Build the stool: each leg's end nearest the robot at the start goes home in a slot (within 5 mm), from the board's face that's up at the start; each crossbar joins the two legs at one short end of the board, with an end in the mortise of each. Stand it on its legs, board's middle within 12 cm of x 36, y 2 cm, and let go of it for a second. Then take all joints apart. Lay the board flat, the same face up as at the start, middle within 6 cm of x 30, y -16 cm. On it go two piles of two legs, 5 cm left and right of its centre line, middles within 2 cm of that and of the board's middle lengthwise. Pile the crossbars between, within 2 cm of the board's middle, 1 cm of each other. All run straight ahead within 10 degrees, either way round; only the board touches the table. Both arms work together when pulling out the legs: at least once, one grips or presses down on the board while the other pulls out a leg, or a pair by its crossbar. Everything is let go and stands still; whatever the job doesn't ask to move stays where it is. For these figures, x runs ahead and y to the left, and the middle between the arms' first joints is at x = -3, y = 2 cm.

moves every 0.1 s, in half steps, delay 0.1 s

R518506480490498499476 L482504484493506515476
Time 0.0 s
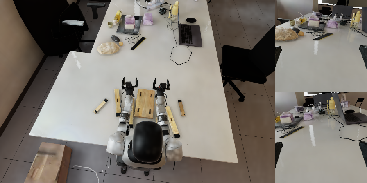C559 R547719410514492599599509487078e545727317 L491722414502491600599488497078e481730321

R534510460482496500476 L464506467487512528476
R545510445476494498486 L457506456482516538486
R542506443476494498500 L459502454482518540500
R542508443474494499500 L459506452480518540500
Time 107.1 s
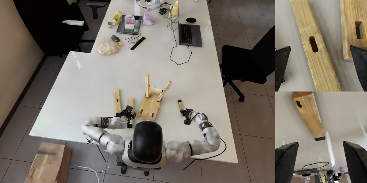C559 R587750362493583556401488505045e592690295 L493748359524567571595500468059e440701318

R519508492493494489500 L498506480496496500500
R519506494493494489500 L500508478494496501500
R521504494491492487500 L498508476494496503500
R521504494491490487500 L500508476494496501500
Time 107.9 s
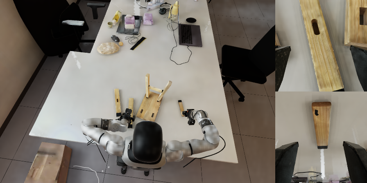C559 R591752359495588547400498493045e592690298 L492749354518571568597500475059e440702317

R510500501 L503502492
R512500501 L503502492
R514500501 L503502494
R512500501
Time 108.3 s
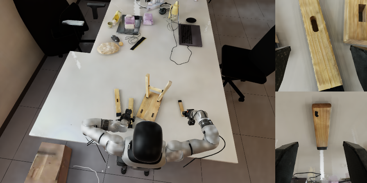C559 R591752359495588547400499492045e592690298 L492749353518571568597500474059e440703317

R508500501
hold
hold
hold
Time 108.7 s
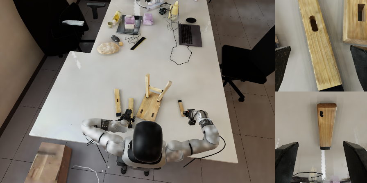C559 R592752359497588547400500493045e592690298 L492749353518571568597500474059e440703317

hold
R495512527 L499514514500490500490
R489524553 L499526530500480500490
R485530566498496500500 L498532538500476500494
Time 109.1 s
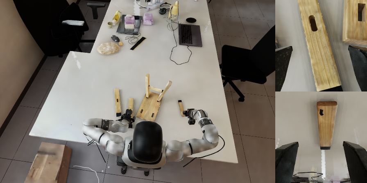C559 R591753362496588548400500493045e591691300 L493751354517571568597500476053e441704318

R496532559 L490532541500474502500
R499532550 L490532537500476502500
R505528544 L489530533502478502500
R505516528 L490518523502486502500
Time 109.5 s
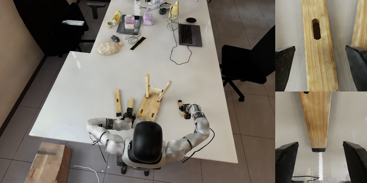C559 R588759373495588546400499491045e586697311 L493757360508572569599500489050e445710321

R504518518 L492516519502492502500
R503520512 L493518515502492500500
R499522514 L497522514502492500500
R501518508 L499514512
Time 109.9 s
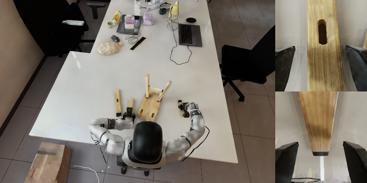C559 R588762376496588547400500492045e582700316 L492761362503572570600501495050e447713321

R504516502 L497510510
R502516500 L497512506
R498518500 L500514504
R498518500 L498514504
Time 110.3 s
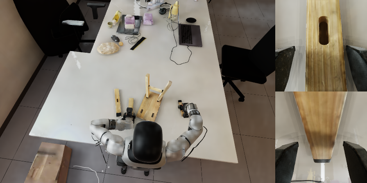C559 R589765377496588547400500493045e580702317 L491763363502572570600501496050e448715321

R498518500 L500512504e501516490
R498514498 L498508504e501512490
R497514494 L501500508
R497512492e496494504 L499500506
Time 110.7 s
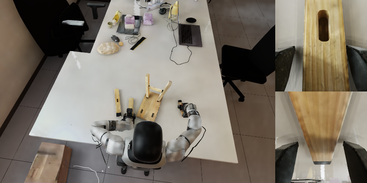C559 R589766378496587549400499493045e579703318 L492765363502571570600501496049e449717320

R497512490e496494504
R497516488494498501500
R497514490
R497514488
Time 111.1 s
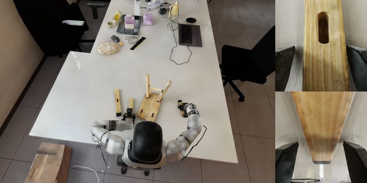C559 R589766378495587549400500491045e579702318 L491765363502571570600501496049e449717320

R497512488
R495512488494500499500
R497514488494500501500
R497514488494500501500
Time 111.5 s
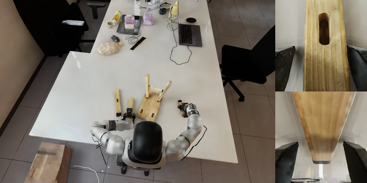C559 R589766378496587549400500491045e579702318 L491765363502571571600501496049e449717320

R497512490494500501500
R497512490
R497512490
R497508494496500500460 L502500500500500500460
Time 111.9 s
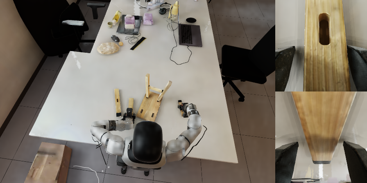C559 R589766379495587550400500491045e579702318 L491765363502571571600501496049e449717320

R500502498500500500460 L500500500500500500460
R502502498500500498469 L500500500500500500464
R502502498498500498476 L500500500500500500466
R500504498498500500476 L500500500500500500466
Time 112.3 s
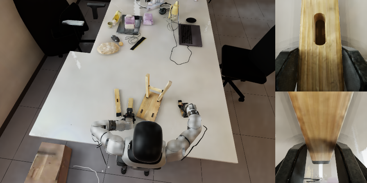C559 R589766379495587550400500491026e579702318 L492765363502571571600501496035e449717320

R502504496498502500476 L500500500500500500466
R500504496 L500496500
R498504496 L500492500
R500496496 L500480500
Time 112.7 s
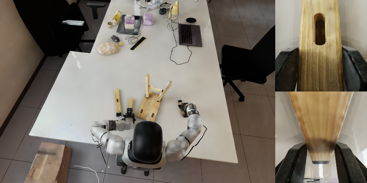C559 R589766379495587550400500491026e579702318 L492765363502571570600501496035e449717320

R499488494 L500470502504500500490
R493468491496504504490 L501456508508500499490
R491448493497508506490 L501446512512500499490
R476444498502518516490 L504440516516502498490
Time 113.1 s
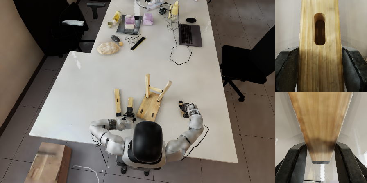C559 R590762376497588547400500494026e581699316 L491760364502570572600501496035e448714321

R474450499504526522490 L504438516518502498490
R470458497507532527490 L508446515520504498490
R466460499509534529490 L509450513520508498490
R464460502511536531490 L513462511516514498490
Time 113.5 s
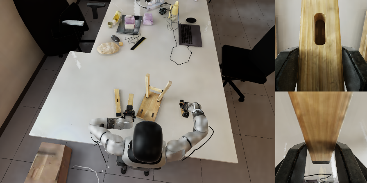C559 R588757374497587548401491510026e585696312 L492753365504564577600501494035e447712321

R462458506511536533490 L515468507512516499490
R466458505511538533490 L520478502506522499490
R467458507513536533490 L522484498504524500490
R467456507514536535490 L522490496500526502490
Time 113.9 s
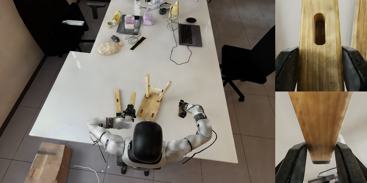C559 R584753372495585552408476531026e588695307 L494748366511560579599502485035e445710321

R469456507514536535490 L523496492498526502490
R470458505512536535490 L523498492498526502490e494492497
R470458503511536533490 L523498492498526502490
R468458505512536535490 L524494496498526500490
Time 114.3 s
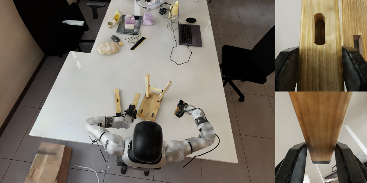C559 R579749371492582557425457550026e590695302 L499749364524562574594502467035e444707321

R470458505512536535490 L520494498498526502490
R472460505510536535490 L520494498498526500490
R476462502510536535490 L520494498498524502490
R474464503508534537490 L520496500498524502490
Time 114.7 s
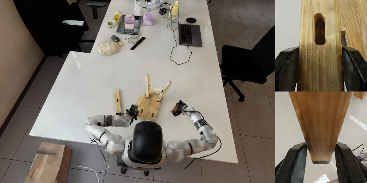C559 R574745370489578562446443562026e592695298 L503748363535564568588502453035e444705322

R476464502510534537490 L520498500498524502490
R476466500508534535490 L518500500498524502490
R478466500508534535490 L518498502498524502490
R478466500508534537490 L519496506500526502490
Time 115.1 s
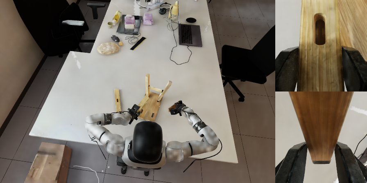C559 R570741369486575565472434570026e592694296 L507748362545566560580502440035e444703323

R480470500508534537490 L519496506500524502490
R478470500508532537490 L519498508498524502490
R478472498506532538490 L519496508498524502490
R478474498506530538490 L523496508498526502490
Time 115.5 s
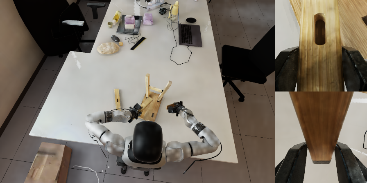C559 R567739368484571569498430571026e592695295 L510748362551568553571501430035e445701324

R480474498506530538490 L521496508500526502490
R478476498506530538490 L521496510500526502490
R478478498504528538490 L519496512500524502490
R476480496504528538490 L522496514500524502490
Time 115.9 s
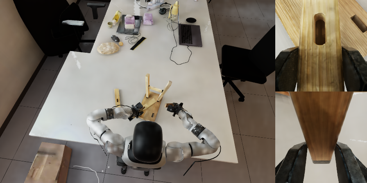C559 R564737367482567572526432569026e593696294 L513749363558569543559500419035e447699327

R478480496504526538490 L522496514500524502490
R478480496504526538490 L518500514500522502490
R480478498504526538490 L518502514500522502490
R478480496504526538490 L514508515500516502490
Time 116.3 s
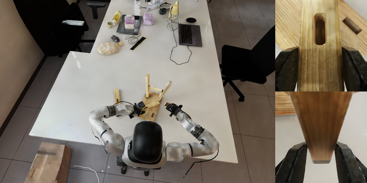C559 R560736365480563575551441563026e592699293 L517749363563571532546499411035e450699329

R479480496502526538490 L511512513502514502490
R479482496502524540490 L507520511504508500490e510520503
R481482496502522536490 L505520512504504498490e508524499
R488486497503514526490 L505512512
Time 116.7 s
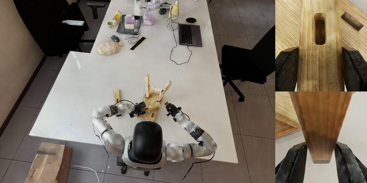C559 R556735364478558578573457553026e592703293 L519754364564573525539498408035e453701331

R488484499502512522490 L506502516506500497490
R490488499502512522490 L505502514506500497490
R486486499502512524490 L507506509
R490488499504510518490 L505506508
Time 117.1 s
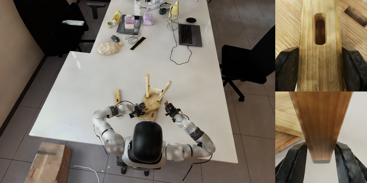C559 R554734363476556579582468547026e591707292 L519757364564572526539499408035e453703331

R488486499504512522490 L503508506
R486486497503514526490 L503506508
R485488495503514526490 L505506506
R490486499504508516490 L503504506
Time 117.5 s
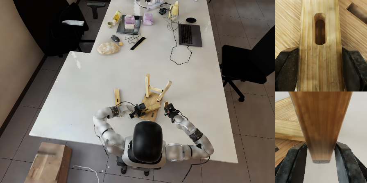C559 R552734363475553581589480541026e590710291 L519758365565572526539499408035e454705331

R494488501503504508490
R498488502
R498490502
R498490502
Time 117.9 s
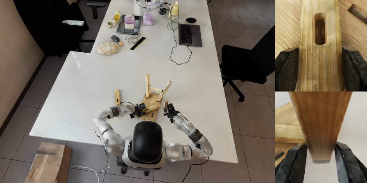C559 R551733362475552582591484538026e590711291 L519759365565571527538500408035e454705331

R498492502
R498494500
R500496500
hold
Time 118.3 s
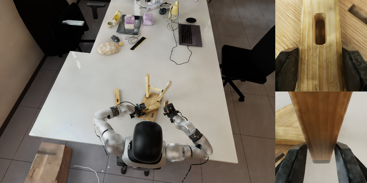C559 R551732363475551582591484538026e590711291 L520759365565571527538500408035e454705331

hold
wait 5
L500498500500500500521
L498496500500500500521
L494478497500500500517
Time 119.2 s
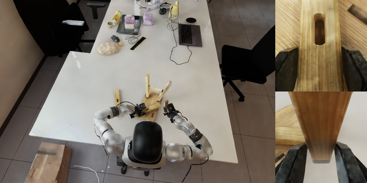C559 R551732363475551582591484538026e590711290 L520759365565571526538499407051e454704330

L488458497
L479436496500494498500
L478424496501488494500
L464444500500476496500
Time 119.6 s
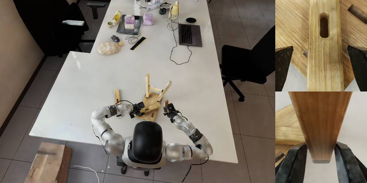C559 R551732363475551582591484538026e590711290 L515753365562573528541501409053e451701329

L460464504502468496500
R496500500 L457482510501462494500
R494500501 L451492511500458496500
R484502502 L451492515501456494500
